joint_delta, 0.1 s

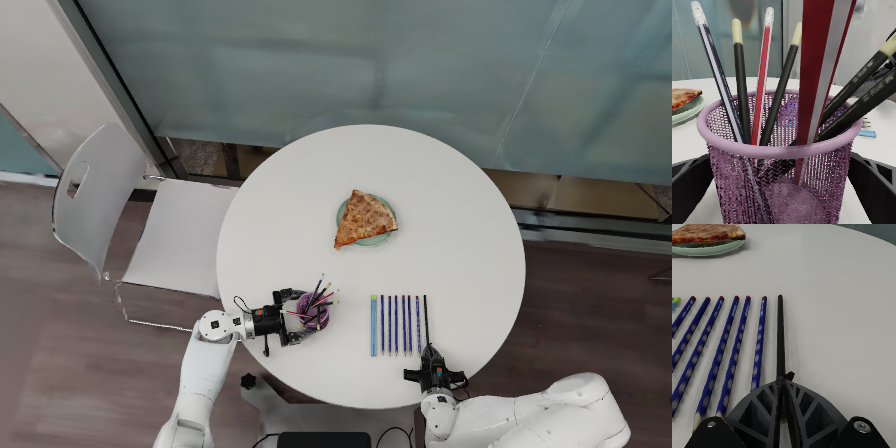R joints -20 -29 -55 -121 69 -40 -67, 330 -244 28, 84 -3 -55, -3 -100 0, 5. L joints 78 -68 -74 -62 -17 -17 -70, 416 64 52, 23 -96 -16, -97 -24 0, 86. Camera 43 -29 1296, 46 2 -89, 1 -100 -2

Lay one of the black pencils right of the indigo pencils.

R463489521525493491501515 L500500500500500500500459
